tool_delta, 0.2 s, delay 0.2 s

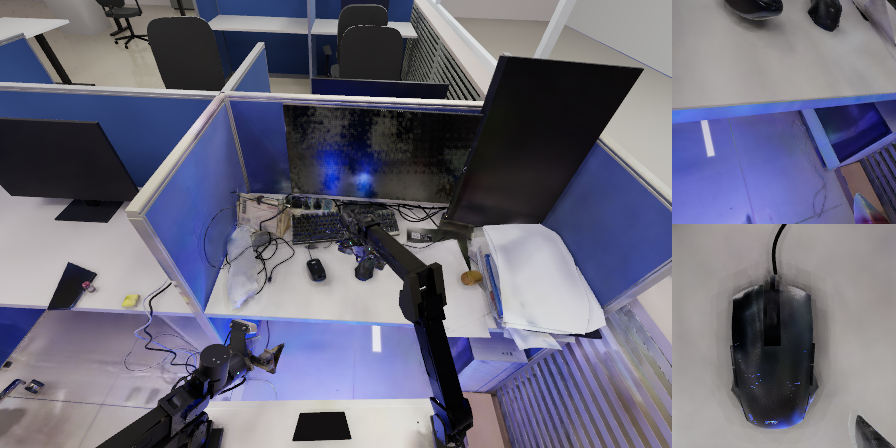R 118 806 608, 20 93 32, 86 -1 -51, 87. L -163 808 317, 55 45 70, 83 -40 -39, 88. Camera 893, 2 72 69, 100 -3 0

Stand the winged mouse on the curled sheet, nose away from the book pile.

R503502539499483498501 L500500500
